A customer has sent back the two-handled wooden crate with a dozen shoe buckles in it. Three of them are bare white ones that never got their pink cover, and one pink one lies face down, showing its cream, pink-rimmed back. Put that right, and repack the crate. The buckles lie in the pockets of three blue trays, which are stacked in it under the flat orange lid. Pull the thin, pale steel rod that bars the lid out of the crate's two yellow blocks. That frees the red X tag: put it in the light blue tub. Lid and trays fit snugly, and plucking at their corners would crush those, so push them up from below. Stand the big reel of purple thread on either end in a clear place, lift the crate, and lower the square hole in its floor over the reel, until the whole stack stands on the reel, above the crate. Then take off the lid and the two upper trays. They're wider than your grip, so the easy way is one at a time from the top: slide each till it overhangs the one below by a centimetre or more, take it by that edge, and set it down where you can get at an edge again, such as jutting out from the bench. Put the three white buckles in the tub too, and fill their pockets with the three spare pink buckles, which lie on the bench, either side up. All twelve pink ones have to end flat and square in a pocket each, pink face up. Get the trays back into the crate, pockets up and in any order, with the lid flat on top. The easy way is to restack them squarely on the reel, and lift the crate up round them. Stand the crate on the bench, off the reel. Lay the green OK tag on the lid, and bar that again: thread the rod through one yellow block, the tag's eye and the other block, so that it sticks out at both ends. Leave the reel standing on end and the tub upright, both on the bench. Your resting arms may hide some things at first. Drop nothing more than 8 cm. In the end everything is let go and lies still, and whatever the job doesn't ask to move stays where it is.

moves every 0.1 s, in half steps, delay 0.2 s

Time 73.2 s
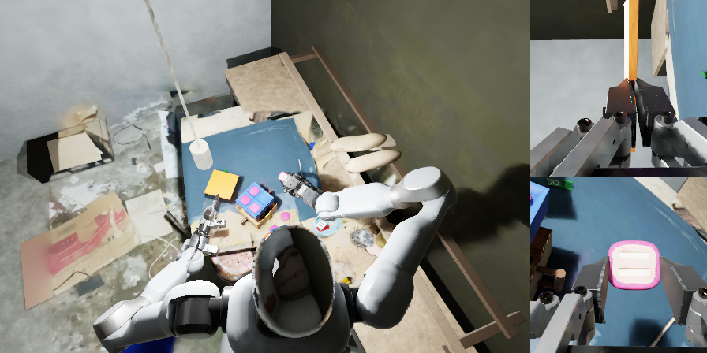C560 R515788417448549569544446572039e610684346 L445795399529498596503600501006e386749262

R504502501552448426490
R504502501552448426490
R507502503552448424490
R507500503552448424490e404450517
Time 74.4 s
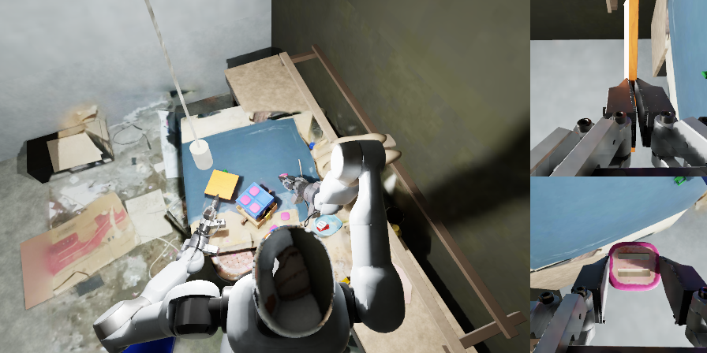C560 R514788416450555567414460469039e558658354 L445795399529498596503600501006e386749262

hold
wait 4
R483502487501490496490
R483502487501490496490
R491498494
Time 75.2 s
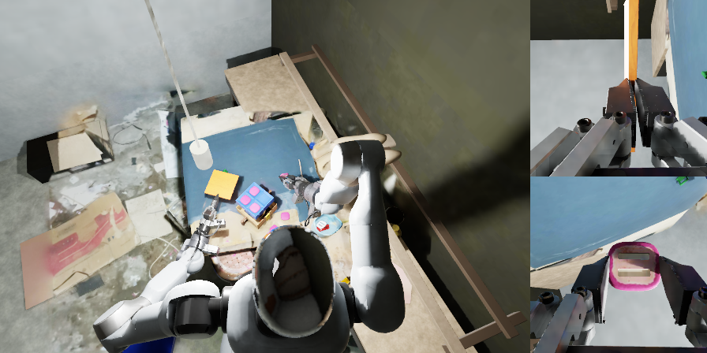C560 R513789415449556565414462466039e557658354 L445795399529498596503600501006e386749262

hold
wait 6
Re531504502
Re560506504
Re574512503
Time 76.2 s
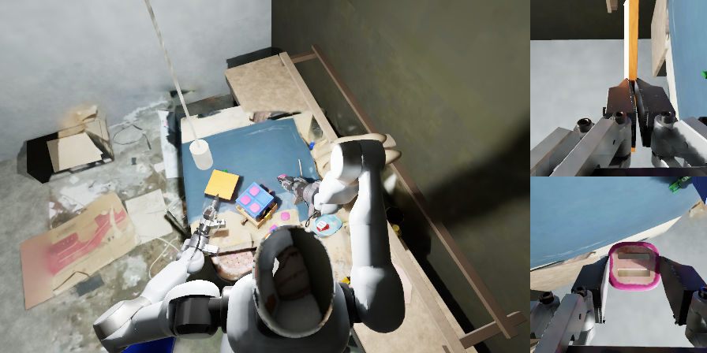C560 R512788415448556565414463464039e562658354 L445795399529498596503600501006e386749262

Re574516501
Re573520499
Re573522497
Re571526496
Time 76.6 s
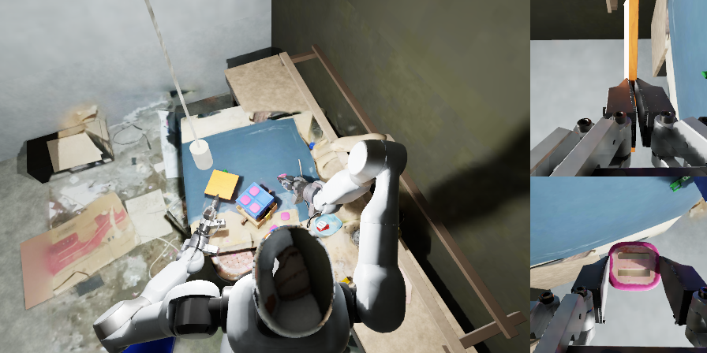C560 R512788415448556565414463464039e574660354 L445795399529498596503600501006e386749262

Re570528494
Re570532492
Re567536490
Re565538487
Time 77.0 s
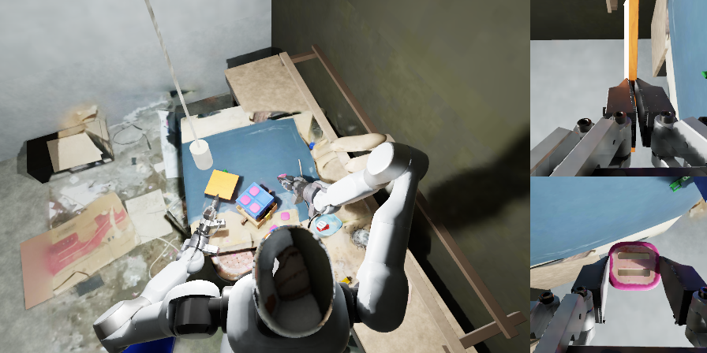C560 R512788415448556565414463464039e588665352 L445795399529498596503600501006e386749262

Re562540485
Re560544484
Re560546482
Re557548480
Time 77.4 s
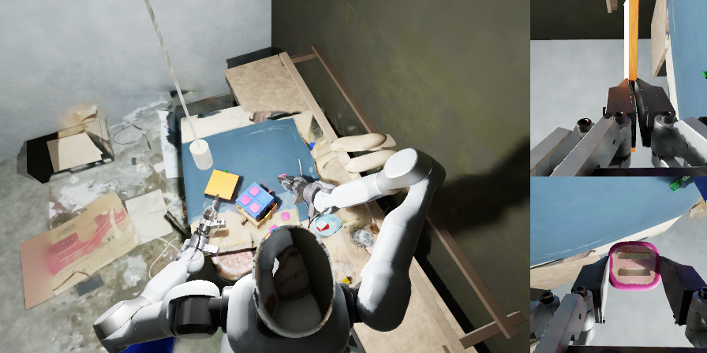C560 R512788415448556565414463464039e600672349 L445795399529498596503600501006e386749262

Re553550479
Re551552478
Re548554474
Re545556472
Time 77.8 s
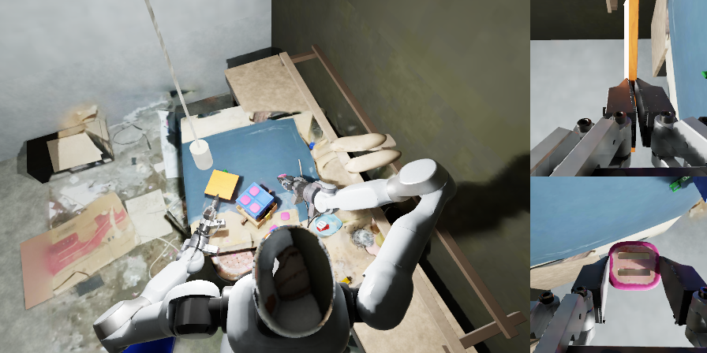C560 R512788415448556565414463464039e611681345 L445795399529498596503600501006e386749262

Re541558471
Re539560470
Re534562469
Re532562467
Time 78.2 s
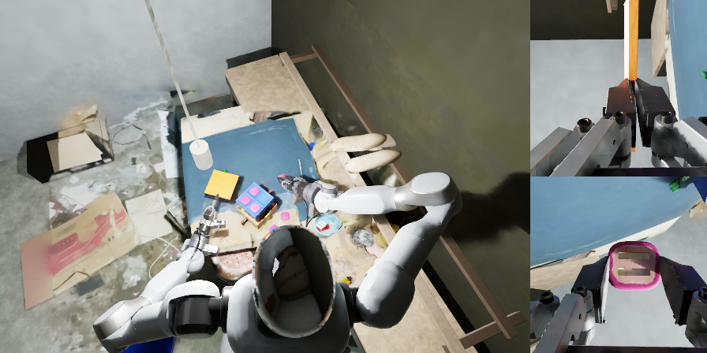C560 R512788415448556565414463464039e620693340 L445795399529498596503600501006e386749262

Re528564466
Re523564465
Re517548474
hold
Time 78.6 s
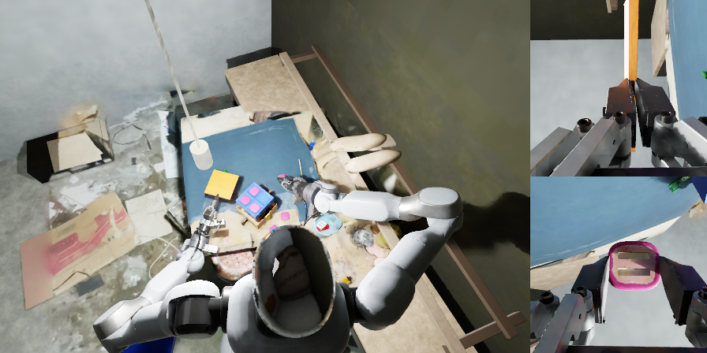C560 R512788415448556565415463464039e625703334 L445795399529498596503600501006e386749262

hold
R502504500
R504506499
R502504500
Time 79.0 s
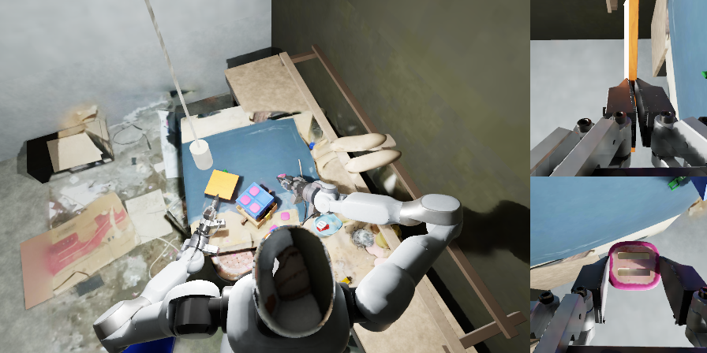C560 R511788415448556565415462464039e626708332 L445795399529498596503600501006e386749262

R502504500
R502504500
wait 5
R485504485514492497490
R467506470525484495490
R456518452525480493490
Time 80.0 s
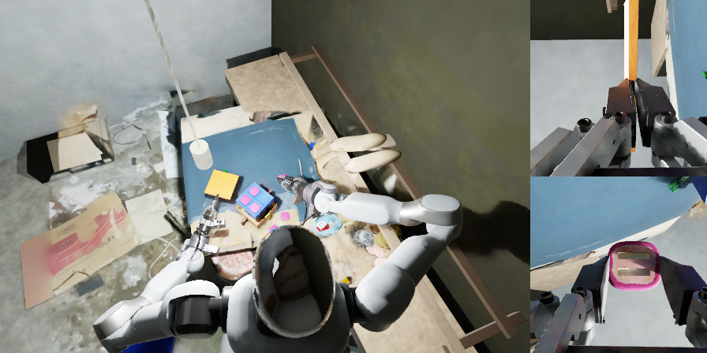C560 R511787416448553567415465461039e626708332 L445795399529498596503600501006e386749262

R455516450527480492490
R456514454527482494490
R456518454527482494490
R461516457525482495490
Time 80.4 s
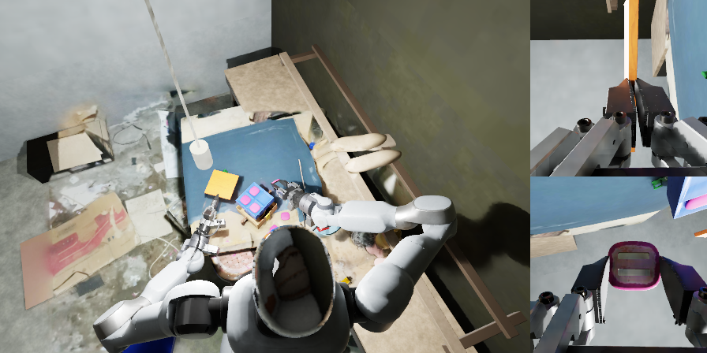C560 R503789407441541569420479444039e623712334 L445795399529498596503600501006e386749262

R471516465521486494490
R476514474517490494490
R485508485508494498490
R487506486506494499490
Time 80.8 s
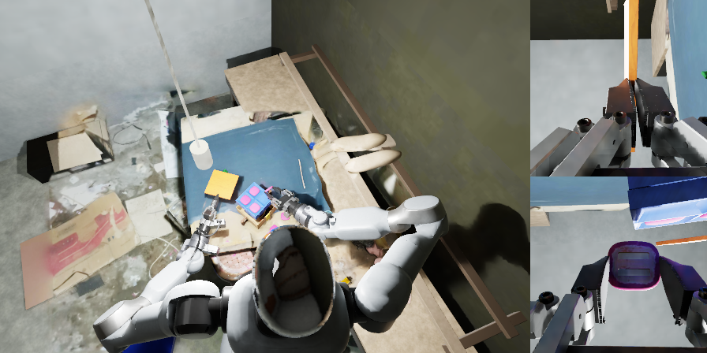C560 R496791400435532569426493433039e620716336 L445795399529498596503600501006e386749262

R487502488510494498490
R487506486510494498490
R489508486508494498490e497518495
R489506488506496499490e499518494
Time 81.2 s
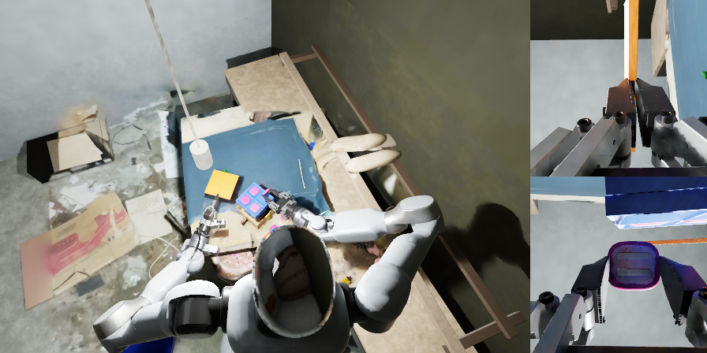C560 R493792398432529568429498430039e619718336 L445795399529498596503600501006e386749262

R490504490506496499490
R490502492508496498490
R493502495
R495504497
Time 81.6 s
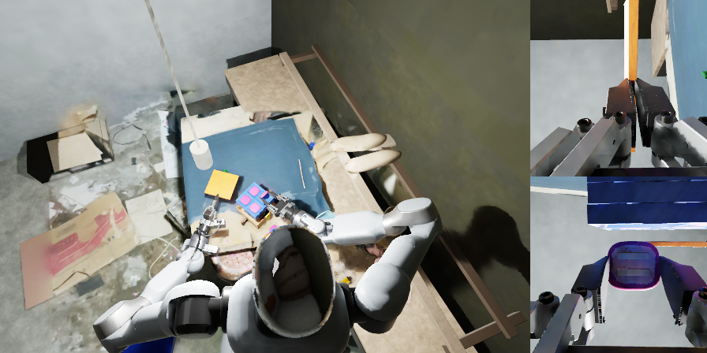C560 R492792396431526567431503428039e618720336 L445795399529498596503600501006e386749262

R498500498
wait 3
R498514498
R495530497
R498526498498500500514
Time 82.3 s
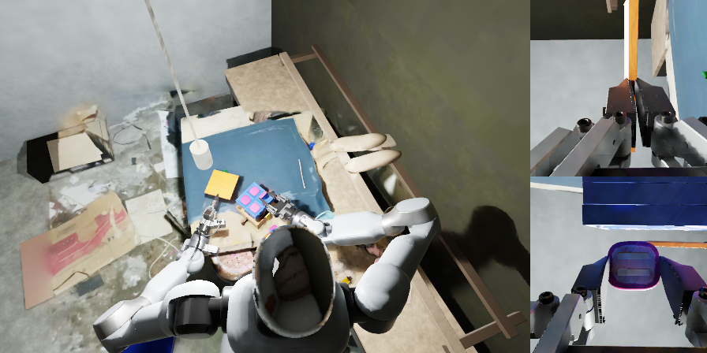C560 R491793395430525567431503427039e617721336 L445795399529498596503600501006e386749262

R500512500498500500506
hold
hold
hold
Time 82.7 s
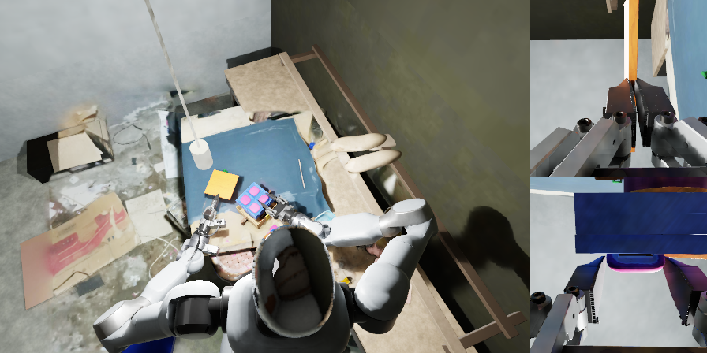C560 R491797395430526567431502427045e616723337 L445795399529498596503600501006e386749262

hold
R498472500497496496500
R496446501493492493500
R493440506485484489540
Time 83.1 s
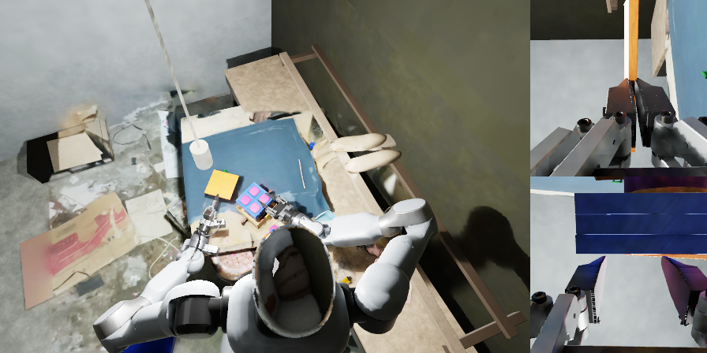C560 R491795394430529565433502426045e617718337 L445795399529498596503600501006e386749262

R489454504481480486540
R489460508481478486540
R489464506479478486525
R494468509480478484514
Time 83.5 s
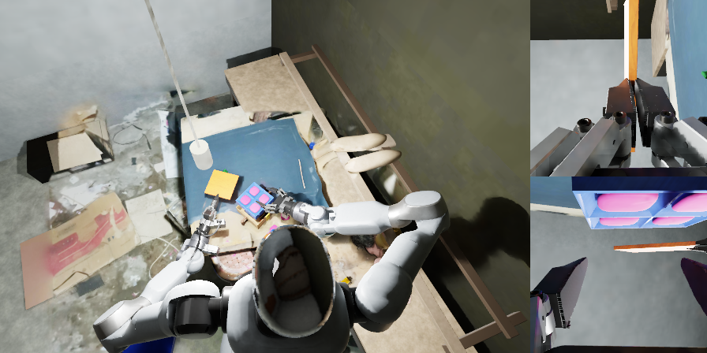C560 R488788394425543550443497418085e620708338 L445795399529498596503600501006e386749262

R495468513480478484506
R491470514480480484500
R491468516480480484500
R490470512480478484500
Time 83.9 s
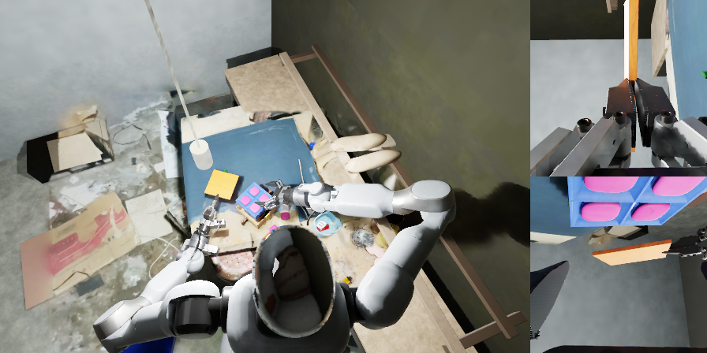C560 R487784394425559530456488411099e618697341 L445795399529498596503600501006e386749262

R493470516480480484500
R497482515458516496500
R501490516438554506500
R503502505428568508500
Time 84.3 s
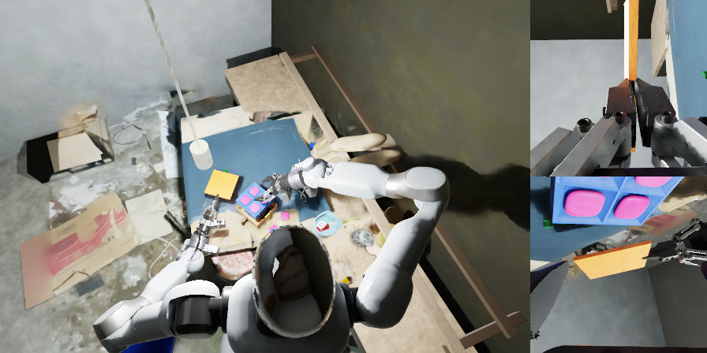C560 R485778395428569511460472413099e613691345 L445795399529498596503600501006e386749262

R502502500429568510500
R500498502429568510500
R504502499429566510500
R500500502431566510500
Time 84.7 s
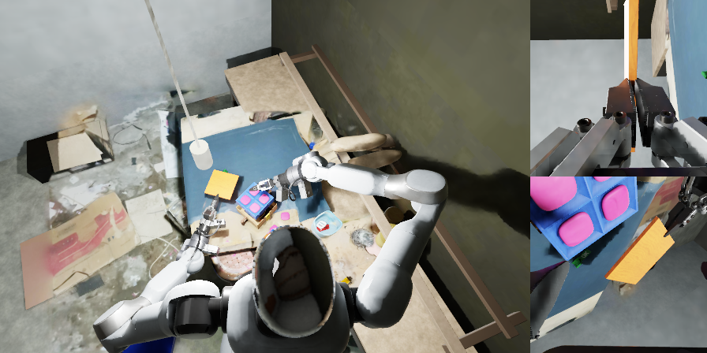C560 R485778395428569509431431477099e613696345 L445795399529498596503600501006e386749262

R503502504429568510500
R502500502429568510500
R504502501429566510500
R502500500429566510500
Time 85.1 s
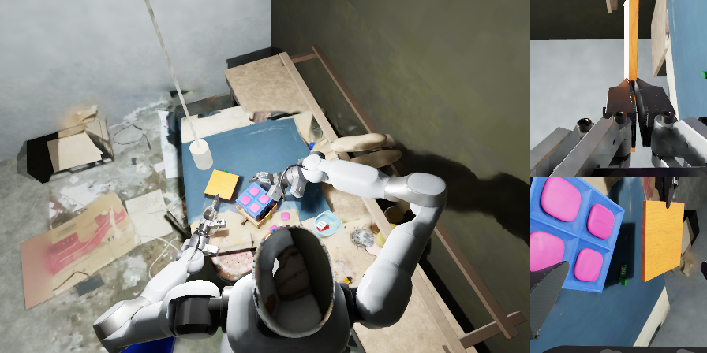C560 R485778396427568509443433548099e614700344 L445795399529498596503600501006e386749262

R502500502429568510500
R502500500429568510500
R502500498429566510500
R500500498429566510500
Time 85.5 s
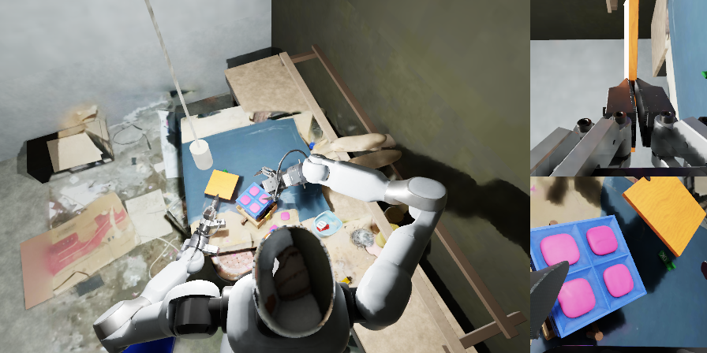C560 R486779397427568509478464591099e615705343 L445795399529498596503600501006e386749262

R500498502429568512500
R500498502429568512500e504524491
R502498500429568510500e502518491
R504500499466546495500
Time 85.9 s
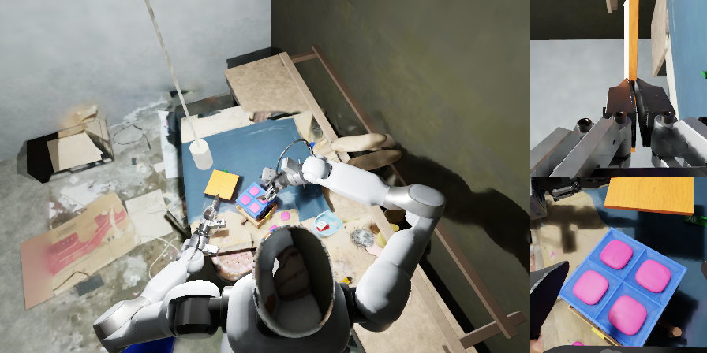C560 R486779397426566510528517594099e616711341 L445795399529498596503600501006e386749262

R504502497502524481500
R496496489514514477500e487466519
R493494483514514477500e479450529
R495494487513514475500
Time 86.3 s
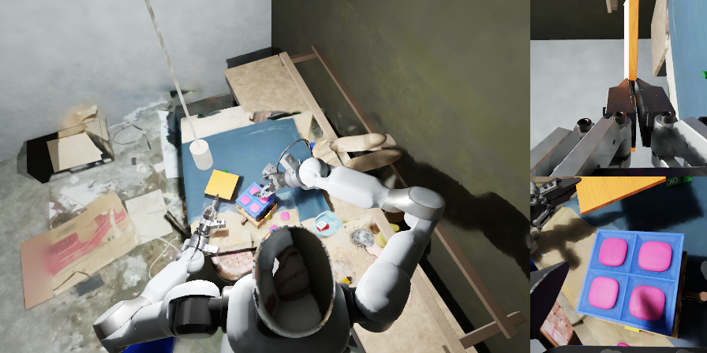C560 R488781397437574521554523581099e615712341 L445795399529498596503600501006e386749262

R497498484513514475500
R495498487513514475500e454458536
R495496487513514475500e443444542
R499496494509506484500
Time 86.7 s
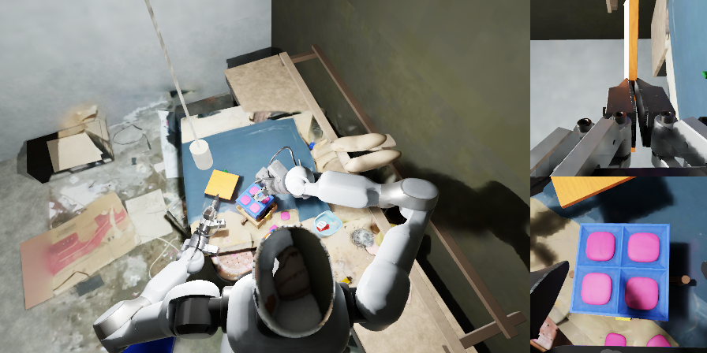C560 R488780396457582537568502574099e608704348 L445795399529498596503600501006e386749262

R497500495
hold
hold
hold
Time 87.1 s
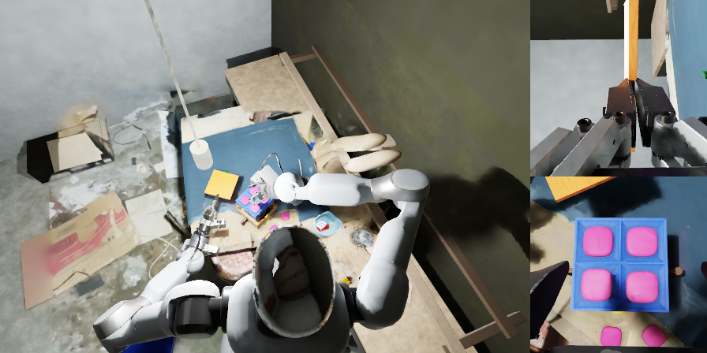C560 R488780395461583539568498573099e604701351 L445795399529498596503600501006e386749262

hold
R500526512495502507492
R500554520491502514492
R506562519490504512494e507500496
R506564517490502512500e500490502
R500566520493500514500
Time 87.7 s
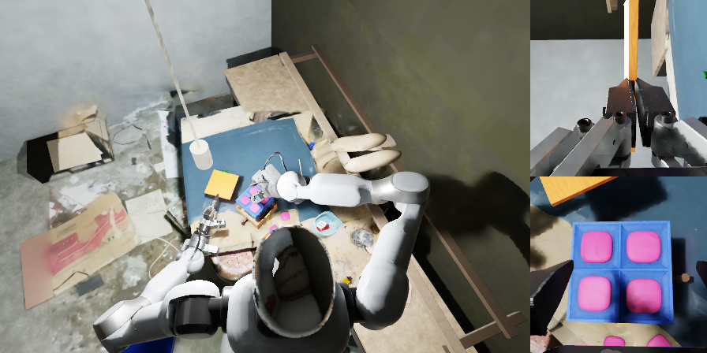C560 R487788397455582536569506572091e605703350 L445795399529498596503600501006e386749262

R506554517494502509500
R507546503495502503500e491500504
R500538502e486492509
R500526500
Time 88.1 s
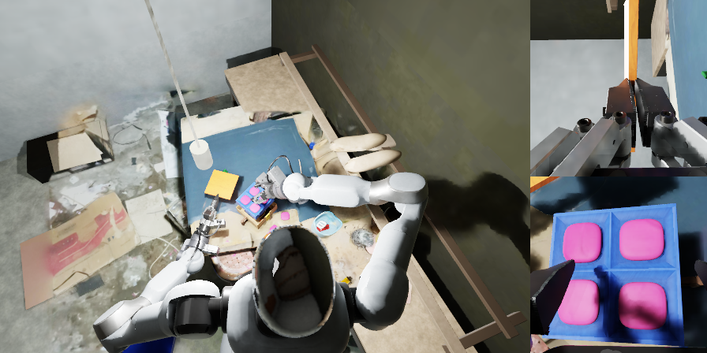C560 R487798400449580532568514572091e604704350 L445795399529498596503600501006e386749262

R500512498
R490502490
R482502481
R476502472
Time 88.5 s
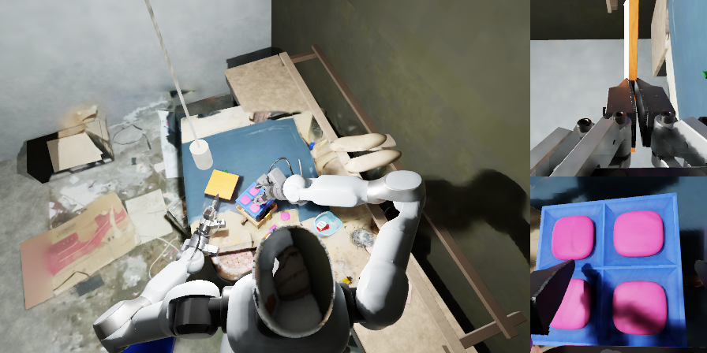C560 R487800400450580533568514572091e603703351 L445795399529498596503600501006e386749262

R474502471
R482500481e487490507
R490500490e491488506
R506468499503498495508
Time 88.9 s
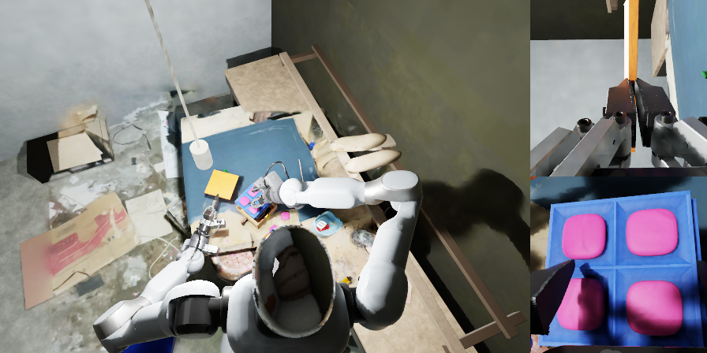C560 R483801396449580532568514572091e601703352 L445795399529498596503600501006e386749262

R512436500506500489508
R518404500513500481506
R520392496518498476500
R509430492511496485500e487426505
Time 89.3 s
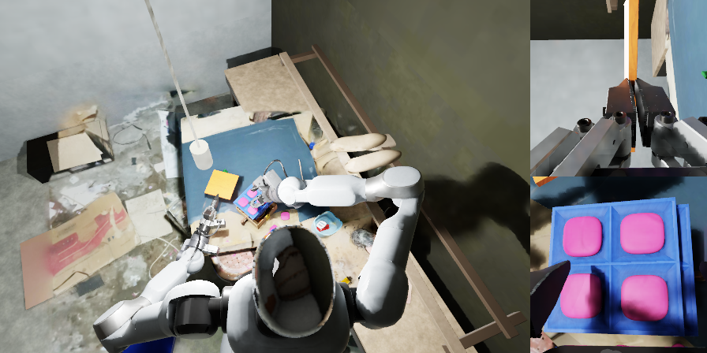C560 R487791397457583536570505571098e600696352 L445795399529498596503600501006e386749262

R494474493505496497500e488458502
R501504496
R501504496
R497500496
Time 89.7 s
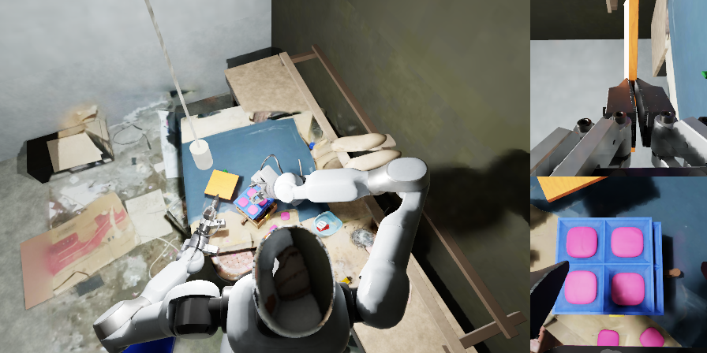C560 R488782396462583540569497572098e599686353 L445795399529498596503600501006e386748262

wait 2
L525500481500512500495
L550502463500524500495
L542502467500520500495
L544502467500520498495
